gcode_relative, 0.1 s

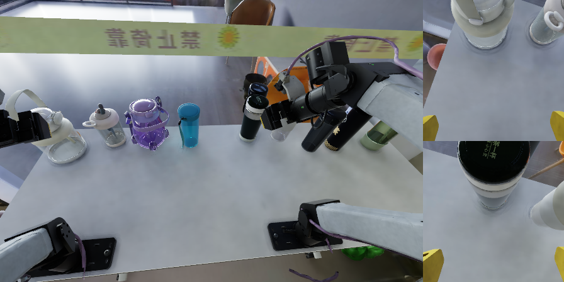R 280 -268 200, 54 15 -83, 32 -95 4, 94. L 185 378 236, 46 17 -87, 35 -94 0, 93. Camera -95 -5 542, 64 -10 -76, -10 -99 5

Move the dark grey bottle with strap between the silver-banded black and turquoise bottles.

T1 G91 G1 X11.0 Y1.4 Z3.5 A0.3 B-1.0 C-2.2 S93.8
T2 G91 G1 X0.0 Y0.0 Z0.0 A0.0 B0.0 C0.0 S93.6
